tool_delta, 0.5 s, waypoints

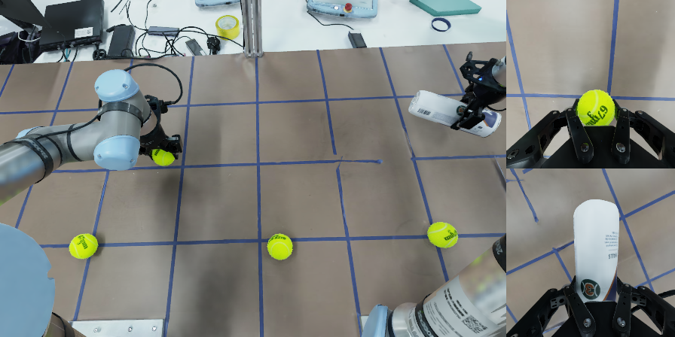R 568 697 469, -3 100 4, 40 -2 92, 74. L -297 733 376, 0 100 -1, 100 1 5, 66. Camera 791, -4 91 41, 100 4 0

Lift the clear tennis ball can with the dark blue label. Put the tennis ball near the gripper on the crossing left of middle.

R639388433483537517460 L389514461499501500459
